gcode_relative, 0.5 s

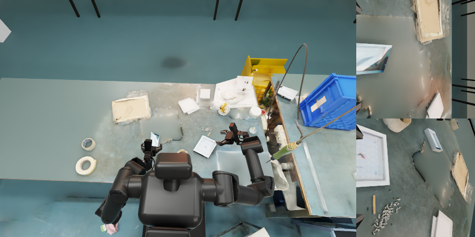R 420 -298 101, 24 80 -56, 88 -42 -23, 96. L 362 177 92, 85 -1 -53, -1 -100 0, 107. Camera -120 -34 1335, 49 2 -87, 4 -100 0

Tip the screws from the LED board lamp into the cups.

T1 G91 G1 X-0.5 Y1.1 Z-1.5 A0.0 B0.3 C0.1 S106.5
T2 G91 G1 X0.0 Y0.0 Z0.0 A0.0 B0.0 C0.0 S106.2
